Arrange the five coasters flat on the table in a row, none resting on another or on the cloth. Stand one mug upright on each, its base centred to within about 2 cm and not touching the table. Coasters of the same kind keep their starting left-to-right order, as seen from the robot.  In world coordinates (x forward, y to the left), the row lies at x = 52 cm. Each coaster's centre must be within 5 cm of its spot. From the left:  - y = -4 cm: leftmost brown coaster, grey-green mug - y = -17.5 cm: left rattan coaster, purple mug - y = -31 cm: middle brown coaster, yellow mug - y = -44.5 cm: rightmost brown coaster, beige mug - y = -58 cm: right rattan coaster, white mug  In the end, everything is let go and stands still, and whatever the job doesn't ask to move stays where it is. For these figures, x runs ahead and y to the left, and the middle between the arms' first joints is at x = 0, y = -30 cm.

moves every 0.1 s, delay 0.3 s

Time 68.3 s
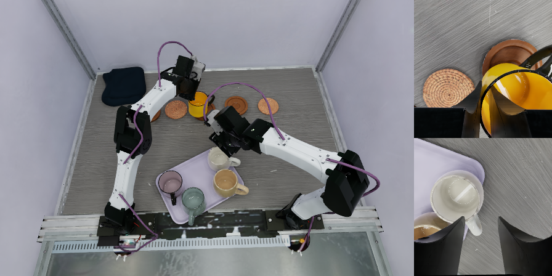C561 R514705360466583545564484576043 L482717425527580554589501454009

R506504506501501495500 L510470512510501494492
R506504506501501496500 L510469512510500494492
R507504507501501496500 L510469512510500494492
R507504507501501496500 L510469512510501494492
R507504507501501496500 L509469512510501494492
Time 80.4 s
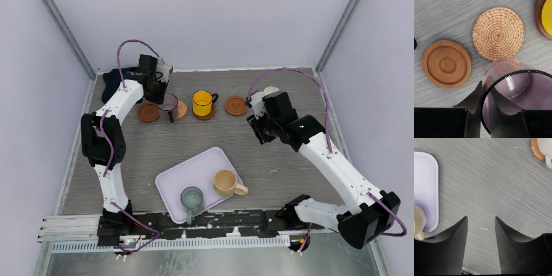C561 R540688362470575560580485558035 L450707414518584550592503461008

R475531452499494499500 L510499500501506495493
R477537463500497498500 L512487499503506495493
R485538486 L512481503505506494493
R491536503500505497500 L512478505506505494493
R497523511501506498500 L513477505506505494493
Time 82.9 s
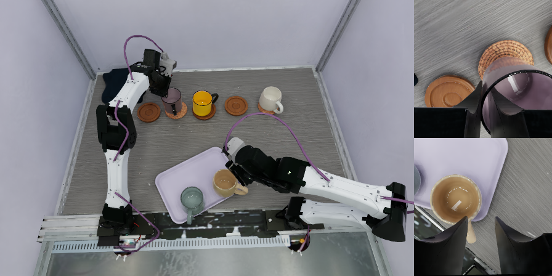C561 R521702335452571553566489574035 L452716427523585547590499457008

R507510502499502495500 L503479504505501499493
R506510501499502495500 L503479504505500499493
R506510501499502495500 L503479504505500499493
R506509501500502496500 L503479504505500499493
R506508501500502496500 L503479504505500499493
R506508501500502496500 L503478504505500499493
R506507502500502497500 L503479504505500498493
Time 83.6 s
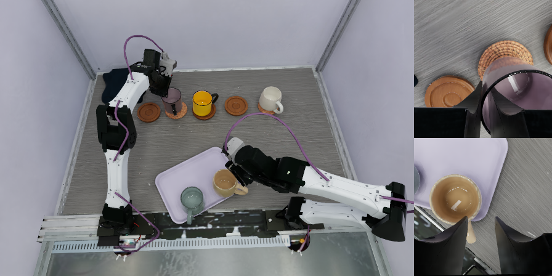C561 R521702335453571552566489574035 L452716427523585547590499457008

R506506502500502497500 L502479504505500499493
R502514506500501497500 L504485507506500497493
R498521510500500497500 L506492510508500496493
R494528514500500497500 L507497510508500496493
R489533516499498496500 L506503508507500496493
R487532514499496498500 L504502505505500497493
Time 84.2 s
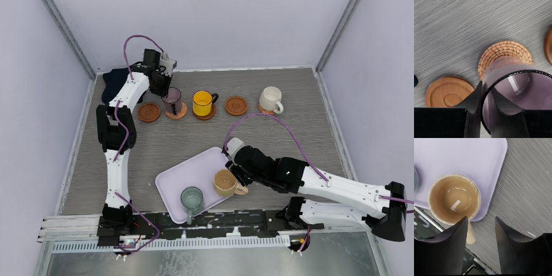C561 R522704336454571553567488574035 L452716428524584548590499457008

R486531512500496499500 L504498505505500497493
R488530508501496501500 L504497504504500498493
R489527506501496501500 L503498503504500498493
R490523505501497502500 L503498501503500498493
R492521504501497501500 L502497500
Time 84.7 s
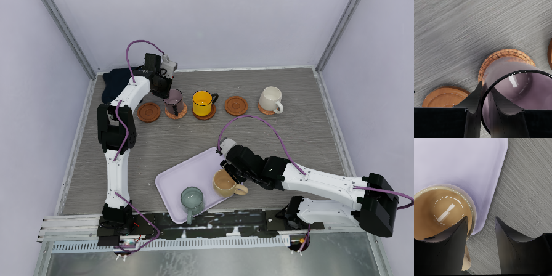C561 R519717341459574553567486573035 L453720429525582551590500456008

R494515503 L502494500502500498522
R497509502 L502495499501500498522
R499506501500497499465 L502495499501499499520
R500505499499497499465 L500498496
R502507499499498498478 L497491492
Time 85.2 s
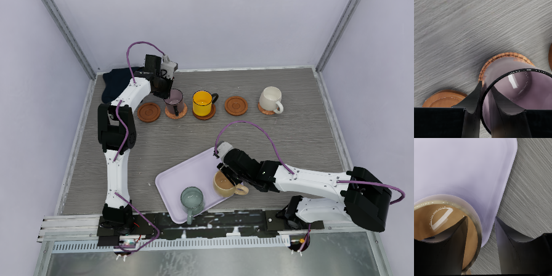C561 R516724343456573553567487573035 L453721430527580553590500456018

R507507498499498495490 L495482488
R507507498499498495490 L492464482
R507508497498498495490 L490449476
R507498498498498495490 L491446459497500502500
R507489497498498495490 L494449446497501502500
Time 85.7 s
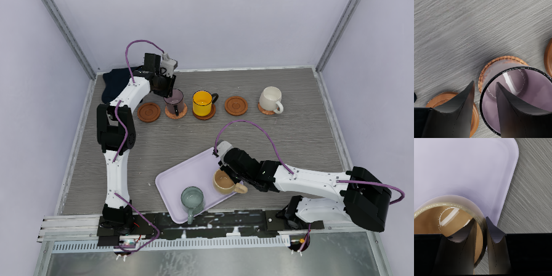C561 R515723343454571553567488573011 L454717431528579555590500455028

R507471497499498495490 L500470427495502504500
R505453498499498496491 L506494416493504506500
R504439513500500498491 L511514412492505508500
R503432527501502501491 L514521415493505509500
R509451547501505501491 L512519421495503509500
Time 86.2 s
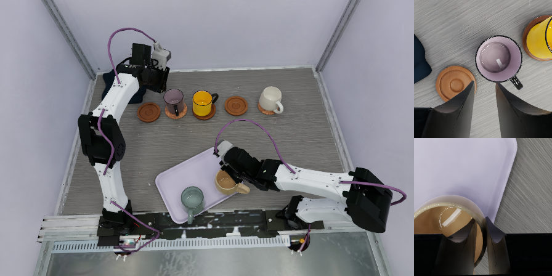C561 R517721342457574552566487574010 L452694417529575559589501455028

R514473557500506499491 L509513426498502509500
R515492563498506497491 L508510427499501509505
R512497565498504498491 L507511426498500509505
R507489568501503501491 L506513425497500509505
R503482572504503504491 L504517424496499510500
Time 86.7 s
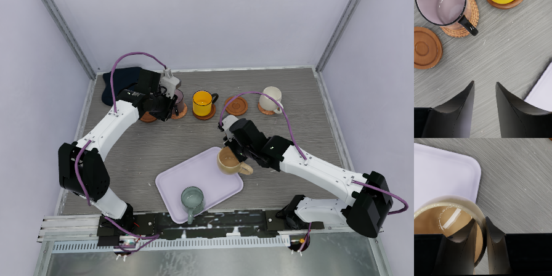C561 R521704358463574557574486566010 L460695384531579553583505445029

R501478577506504505491 L501520422494498511500
R501479579506505505491 L498522421494497513500
R503480580506505505491 L496522421494496514500
R505481579506506504491 L494523422494495515500
R506482578505506503491 L492523424495494516500
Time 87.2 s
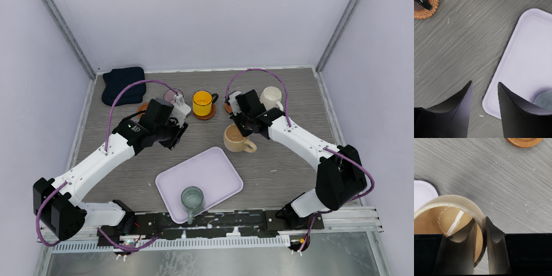C561 R529707383475579557582486556010 L470691356535577553576509436034

R507482577505506503491 L489523427496493516500
R509483575504506502491 L488529435498492517500
R511485572503507502491 L488533444501491517500
R511492566502507502491 L486538473503489515500
R511499560501506501491 L486544498504488514500
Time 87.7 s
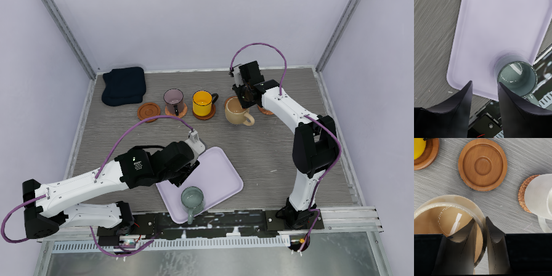C561 R533706414482577561589486544010 L479692323537581545568509427034

R507509537500504501491 L482537514505488512500
R503514518 L486525516506490510500
R500507504 L490516512506493508500
R497496502502500502491 L490514511506495508500
R496491505504500502491 L488514510505495509500
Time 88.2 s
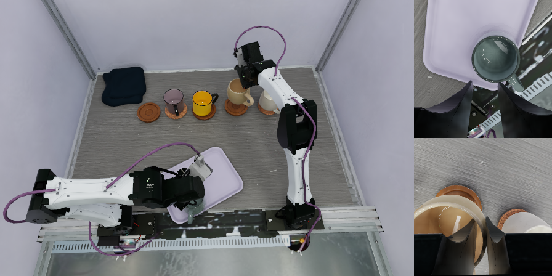C561 R537710438488577563592486535010 L479700311531585543569512429034

R496491505504500502491 L487515510505495510500
R496491505504500502491 L487515510505495510500
R496491505504500502491 L487515510505495510500
R496490505504500502491 L486515510505495510500
R496490505504500502491 L486515510505495510500
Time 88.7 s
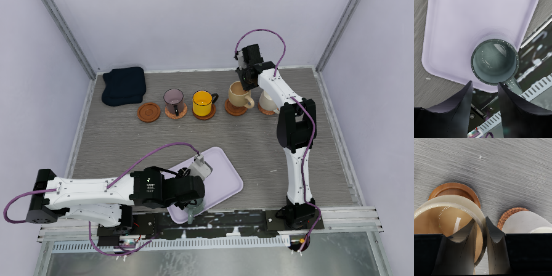C561 R538713437489578561592486535010 L480700311531584544570511430034

R496490505504500502491 L487515510505495510500
R496490505504500502491 L486515510505495510500
R496490505504500502491 L487515510505495510500
R496490504503500502491 L487515510505495510500
R497491503503500502491 L487515510505495510500
R498492501 L486515510505495510500
R497492501 L486515510505495510500
R498492501 L487514509505496510500
R498491501 L488511507504497508500
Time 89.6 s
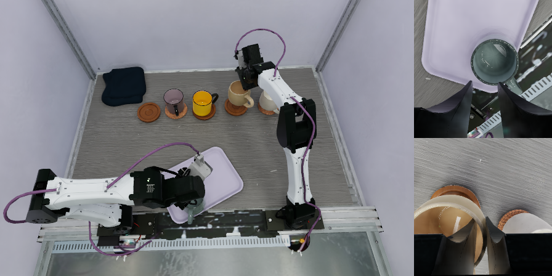C561 R538713438488577563593486535010 L480700311531584544570511430034

R498491500 L488511507504497508500
R498491500 L488510507504497508500
R498491501 L488510507504497508500
R498491500 L488510507504497508500
R498491500 L488510507504497508500
R498491500 L488511507504497508500
R498491500 L489510506503497507500
R498491500 L490507504502498506500
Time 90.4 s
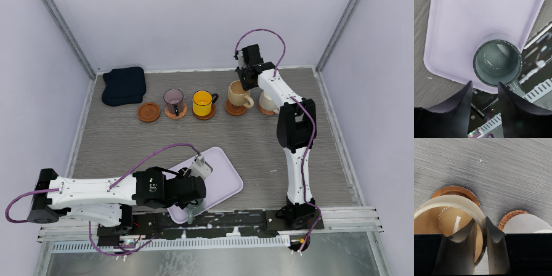C561 R538713438488577563593486535010 L480701312529584546571513431034

R498491500 L493503503502499504500
R498492500 L493503502502499504500
R498492500 L493503502501499504500
R498492500 L493503501501499504500
R498491500 L494503501501499504500
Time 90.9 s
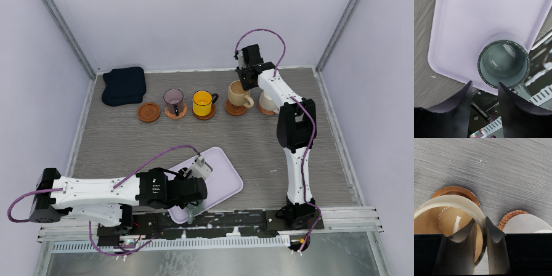C561 R538713438488577563593486535010 L479703313525584548572517432034

R498491500 L494503501501499504500
R497501498 L494511509501499503500
R497509496 L494518517501498503500
R496517494502499501491 L495527523501498503500
R494518494503499502491 L500530523
R493509499505499502491 L506532515
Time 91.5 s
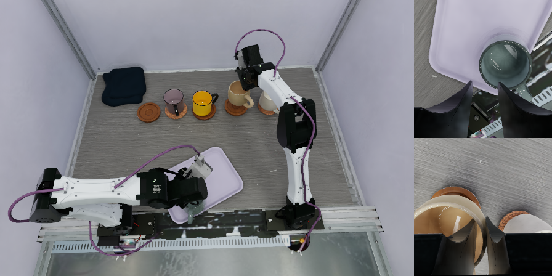C561 R538714438488577563593486534010 L478705314523584549573518434034

R493499504507499503491 L509534508500504499500
R494503505505499502491 L508533502499504500500
R495507503503499501491 L508529500499504499500
R496508501 L509517500499503498500
R496506500 L507509499499503498500
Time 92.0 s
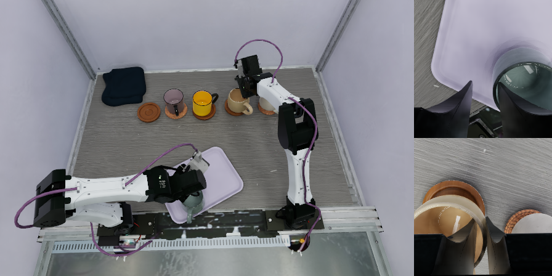C561 R537722436488576564593486534010 L475716321518584551575522438034

R497506498499499500520 L506504499499503499466
R497506497498499500520 L504503498498503499466
R497507497498499500518 L502504498498503500478
R498509495497499499500 L500504498499503501492
R499501490496499499500 L500504498499503501492
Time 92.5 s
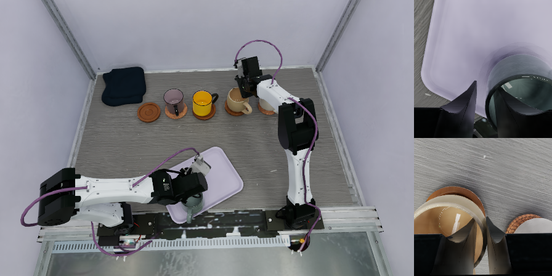C561 R537722437487573567593486534019 L477721322520584551575520437016

R500492486496499499500 L500505498499502501492
R501477479496499499500 L500494499
R502463473495499499500 L500484499
R507453464494500499500 L500464499
R512451458493501499500 L501444499
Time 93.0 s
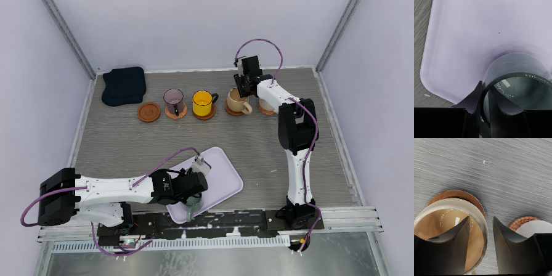C561 R536720438486572568593487533029 L477721322520584551575520437009

R521456451491503499512 L498433515
R529463445490506499512 L489433529500500496492
R539480438487508500518 L472455547500498498492
R546498432485510500510 L463475554500499501492
R552516429483512500517 L464488557499501501492
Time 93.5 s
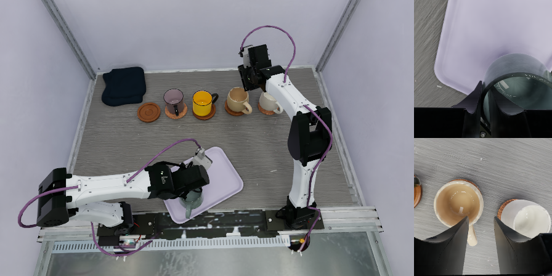C561 R539696428485569571594488532036 L477709324519584550576520438009

R550524429483511501510 L470491559500504500492
R547527431484510501516 L477490563501505497492
R545526433486510502510 L483489568503506495492
R544526434487509502516 L486486574505506494492
R542527434487509503510 L488482578507506493492
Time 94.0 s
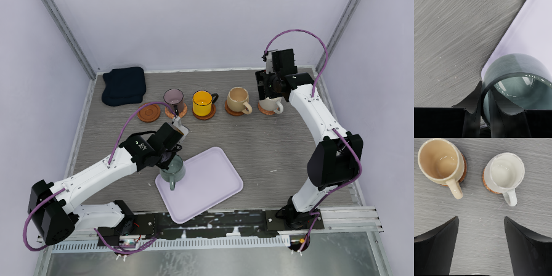C561 R556688407493572569598492519061 L458704345507587549584521450009

R540528436486508503515 L487480580508506493492
R537529438486507503509 L485481581509505493492
R528528448486504502510 L483482580509504494492
R520527456486501502500 L481482580509504494492
R509524470487498501500 L480481581508503495492
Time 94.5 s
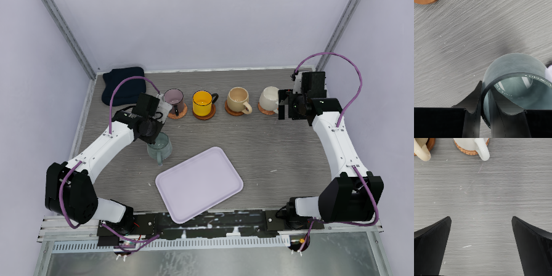C561 R575690386501574567600496503083 L443705369504589546587520455009

R502523480487497501500 L480481581509503495492
R498522485488496501500 L478481580509502495492
R498521487488496501500 L477483576507502496492
R498521487488496501500 L478489571506501496492
R499521487488497501500 L479495566505501497492
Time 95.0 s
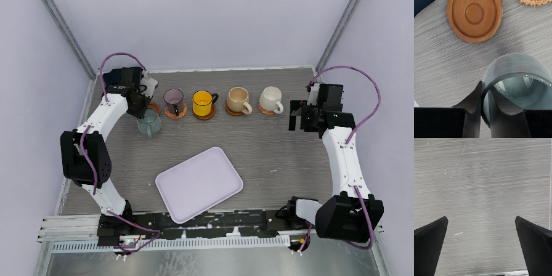C561 R583692376504576565600498497090 L430706396502588548590519461009

R499521488489497501500 L490505543504503497492
R499520488489497501500 L499511524503505496492
R499521488489497501500 L508504509504506496492
R499520488489497501500 L511494508505506496492
R499520488489497501500 L511489510507506496492
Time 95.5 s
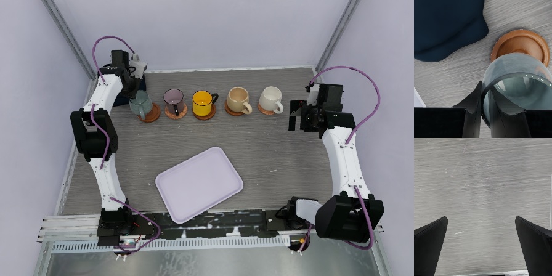C561 R583692376503576565600498498090 L417710420499587550592520467009

R499520488489497500500 L511485512507505497492
R499520488489497500500 L510485512507505497492
R500520488489498500500 L510485511507505497492
R500520488489498500500 L510485511507505497492
R500520488489498500500 L510485511507505497492
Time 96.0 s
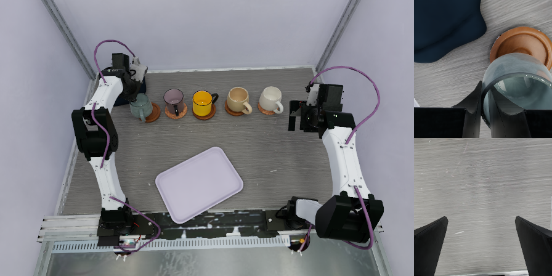C561 R582692376503576565600498498090 L417713419500588548592519466009

R500520488489498500500 L510485511507505497492
R500520488489498500500 L510485510507505497492
R500520488489498500500 L509486509506505497492
R501519489489498500500 L507487507505503497492
R501515492492498500500 L505488505504503498492
R501508495495499500500 L505488505504502498492
R500503497 L505488505504502499492
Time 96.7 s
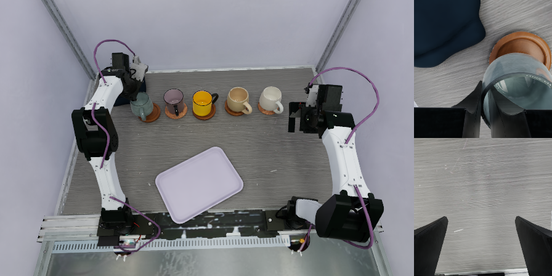C561 R582694374502579562600498499090 L418713420502586550592518465009

L505488505504502499492
L504488505504502499492
L503488504504501499492
L506495506504501498492
L510502508505502498492
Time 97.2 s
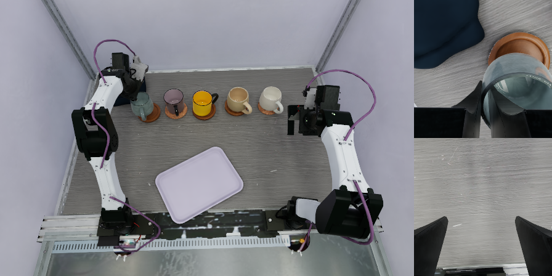C561 R582697373502582557600498500090 L418713421503586551592518464009

L511508509505501498492
L512513509504501498492
L512511509504501498492
L511510509504501498492
L508512507503501498492
L506513505
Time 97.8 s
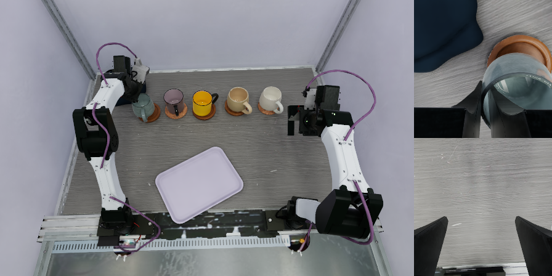C561 R582697372502582557600498500090 L419716421503585552591519464009

L506510505
L506507505
L506504504501500498521
L506503504501500498521
L506504503501500498519
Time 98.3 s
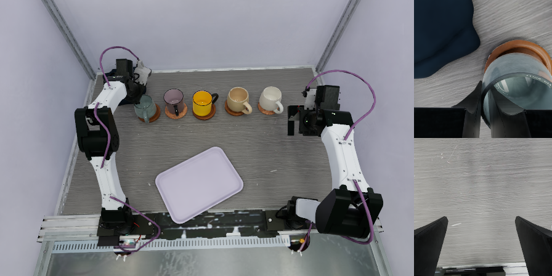C561 R582697372502582557600498501090 L420719422503584554591520464009

L505505500
L505497495
L505489491
L504472484497500498500
L503455478497500498500
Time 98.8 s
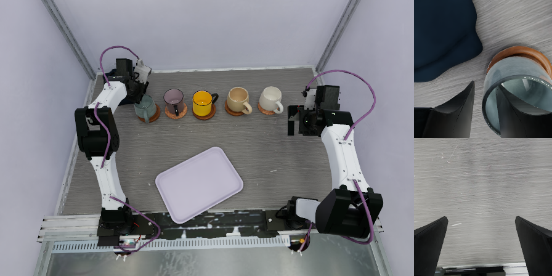C561 R582697372501582557600498501090 L420719424503582556591521464028

L500440465498497497507
L496428456501494496507
L491441440501489494518
L487464426499485492514
L482491417494482491523
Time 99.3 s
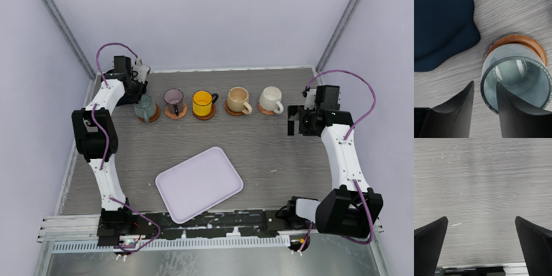C561 R582697372501582557600498501090 L420711419503584554591519464032

L479503418493480490514
L481503422494479490522
L482500423496479490514
L484497426497480490521
L484497428497480490513
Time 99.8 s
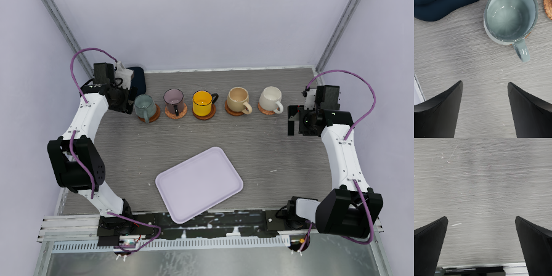C561 R582697372501582557600498501090 L416698394500582557597513481062

L489501440496484491514
L494506451495488491506
L500509468494493493500
L503511480493496494500
L505511487493498495500
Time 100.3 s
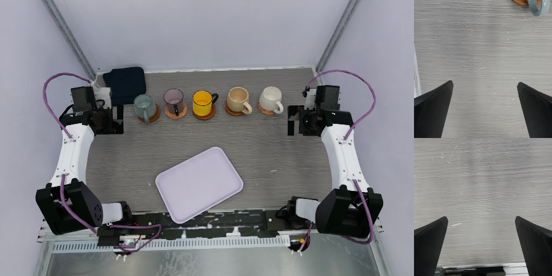C561 R582697372501582557600498501090 L409694369493581559600506504087

L505510490494499496500
L504509491495499497500
L504509491495499497500
L503509491495499497500
L503509491495499497500
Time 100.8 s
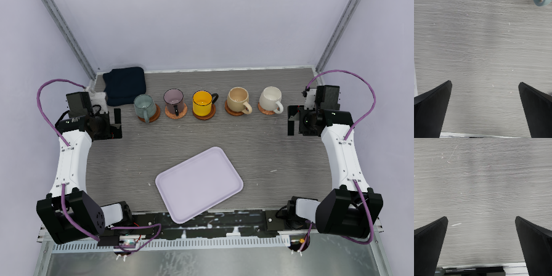C561 R582697372501582557600498501090 L409694365494582557600503507089

L504509491495499497500
L503509491495499497500
L503509491495499497500
L503509491495499497500
L503509491495499497500
L503509491495499497500
L503509492495498497500
L502507494496499498500
L501504497
L501503498
L501503499
L500502499
L500502500
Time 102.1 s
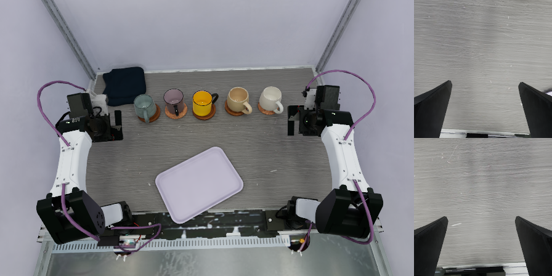C561 R582697372501582557600498501090 L410695363495584555600501508089

L500502500
L500502500
L500502500
L500502500
L500502500
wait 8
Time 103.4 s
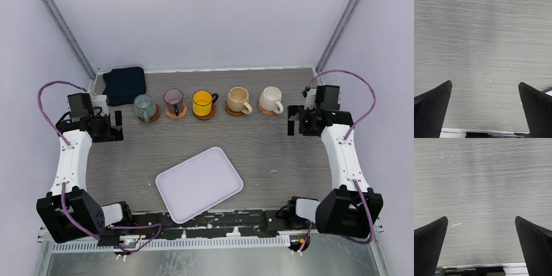C561 R582697372501582557600498501090 L410696363495584554600500508089

hold
hold
hold
hold
hold
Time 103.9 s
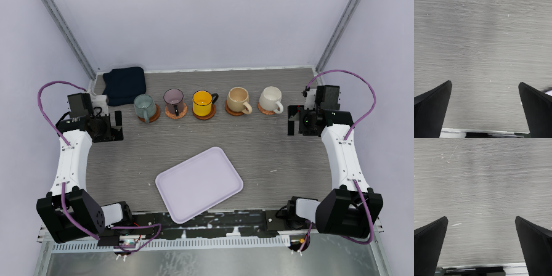C561 R582697373501582557600498501090 L410696363495584554600500508089

done
